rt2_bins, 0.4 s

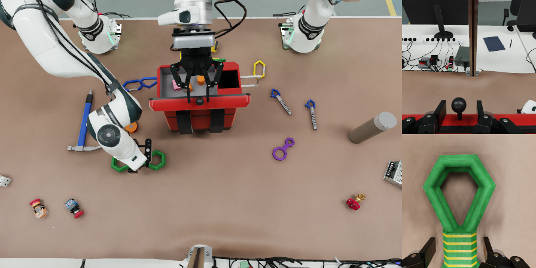R 625 -266 15, -1 0 -100, 100 6 -1, 69. L 558 11 467, 76 4 -65, 5 -100 -1, 46. Camera 863 31 1039, -33 -2 -94, -1 100 -2

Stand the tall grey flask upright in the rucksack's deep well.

0 128 128 128 128 129 128 57 128 128 128 128 128 128 123
